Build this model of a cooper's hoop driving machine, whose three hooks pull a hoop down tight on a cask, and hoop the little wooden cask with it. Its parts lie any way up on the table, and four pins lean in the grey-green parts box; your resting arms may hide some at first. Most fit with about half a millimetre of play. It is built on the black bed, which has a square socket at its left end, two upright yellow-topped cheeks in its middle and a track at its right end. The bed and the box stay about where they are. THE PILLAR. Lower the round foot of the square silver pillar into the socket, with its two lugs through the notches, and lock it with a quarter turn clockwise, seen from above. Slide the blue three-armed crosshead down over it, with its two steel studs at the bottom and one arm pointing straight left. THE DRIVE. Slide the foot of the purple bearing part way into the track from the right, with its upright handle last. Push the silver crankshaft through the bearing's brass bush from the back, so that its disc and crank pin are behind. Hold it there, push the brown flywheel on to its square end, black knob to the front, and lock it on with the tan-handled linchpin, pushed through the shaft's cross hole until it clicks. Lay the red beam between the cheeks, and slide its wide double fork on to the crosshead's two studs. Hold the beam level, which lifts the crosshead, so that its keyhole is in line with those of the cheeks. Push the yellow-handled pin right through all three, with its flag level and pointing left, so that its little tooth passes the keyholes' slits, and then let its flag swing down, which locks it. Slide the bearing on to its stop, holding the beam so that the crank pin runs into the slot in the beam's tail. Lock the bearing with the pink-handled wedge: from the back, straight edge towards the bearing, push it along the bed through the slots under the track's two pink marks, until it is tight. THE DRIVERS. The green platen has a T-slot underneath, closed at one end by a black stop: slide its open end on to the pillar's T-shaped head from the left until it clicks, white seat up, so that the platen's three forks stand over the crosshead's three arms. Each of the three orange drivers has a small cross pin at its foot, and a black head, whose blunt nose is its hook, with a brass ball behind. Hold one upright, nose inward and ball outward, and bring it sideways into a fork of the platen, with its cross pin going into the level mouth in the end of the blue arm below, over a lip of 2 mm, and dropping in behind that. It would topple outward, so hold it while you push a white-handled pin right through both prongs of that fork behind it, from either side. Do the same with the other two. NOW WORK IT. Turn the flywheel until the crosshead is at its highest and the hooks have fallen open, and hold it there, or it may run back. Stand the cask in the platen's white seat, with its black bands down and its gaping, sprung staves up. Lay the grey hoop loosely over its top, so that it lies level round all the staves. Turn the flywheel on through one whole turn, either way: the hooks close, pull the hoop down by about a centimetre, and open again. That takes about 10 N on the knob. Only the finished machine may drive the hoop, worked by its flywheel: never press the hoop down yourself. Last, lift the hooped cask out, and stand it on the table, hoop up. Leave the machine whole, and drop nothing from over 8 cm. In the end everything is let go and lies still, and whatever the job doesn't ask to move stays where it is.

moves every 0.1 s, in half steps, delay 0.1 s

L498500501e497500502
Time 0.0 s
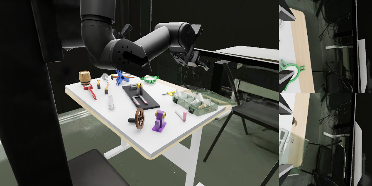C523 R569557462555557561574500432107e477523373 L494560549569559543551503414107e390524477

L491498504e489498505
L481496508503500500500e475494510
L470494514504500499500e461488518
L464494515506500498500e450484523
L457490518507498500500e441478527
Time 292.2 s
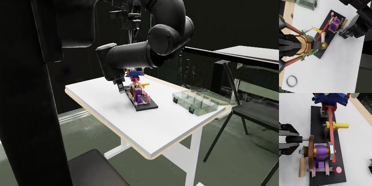C523 R477584456514589543528538412017e517511371 L489536493500600500425500567000e425462546

L499510496
L499504498
hold
hold
L496490525500496500500
L488476552500490500500
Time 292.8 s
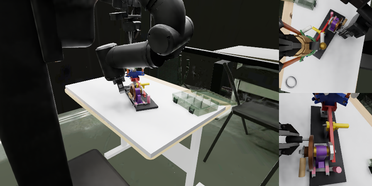C523 R477584456514589543528538412017e517511371 L489538493500600500426500567000e424462546

L494478541500490500500
L494492543500490500500
L487502558500490500500
L486502571499486498500
L487510568500486500540
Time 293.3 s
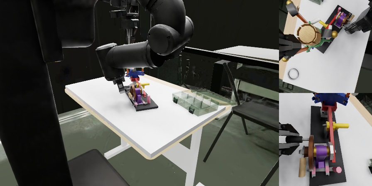C523 R477584456514589543528539412017e517511371 L486535505500600499420501560000e415460548

L485518576503484500540
R498502497 L482524589504482502540
R498510487 L478532597505480504540
R500520476491502501490 L477538602506480505540
R501526467488502501483 L474542609508480504540
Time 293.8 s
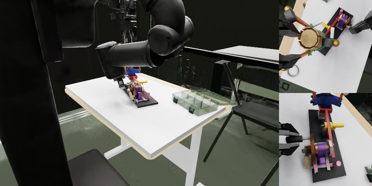C523 R477580462514586549528544415019e517511372 L485538516502600495416505554050e408460549

R498530460486502500481 L471550616509478506540
R497536453483502500480 L465558627510476507529
R497536453483500500480 L500500500500500500524
R497534458484500502490 L500500500500500500522
R498532460486500500490 L504510529499494498513
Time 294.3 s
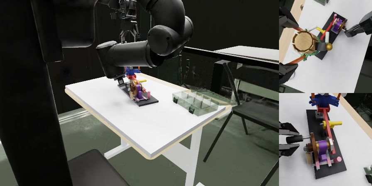C523 R477579462514586550528545415021e517511372 L485539513503600491416507553090e408460549

R500532461486500500490 L502502506
R500532461486500500490
R500532461486500500490
R500532461486502500490 L503498498
R500530461486502500490 L504496492
